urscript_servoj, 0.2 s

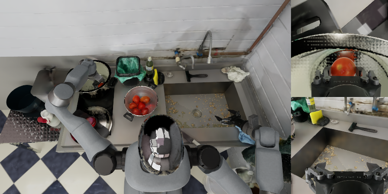R joints -143 47 110 122 55 -32 -49, 299 -450 168, 73 34 -60, 40 -92 -4, 102. L joints 130 49 -60 -67 -21 -27 52, 605 381 52, 13 -6 -99, -76 63 -14, 59. Camera -119 42 1150, 49 0 -87, -3 -100 -1
servoj([-2.4963, 0.8224, 1.9198, 2.1230, 0.9540, -0.5627, -0.8598]) # right
rq_move(0) # right
servoj([2.2696, 0.8524, -1.0403, -1.1639, -0.3688, -0.4685, 0.9161]) # left
rq_move(106) # left

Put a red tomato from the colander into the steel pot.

servoj([2.2762, 0.8535, -1.0440, -1.1627, -0.3654, -0.4643, 0.9123]) # left
rq_move(117) # left
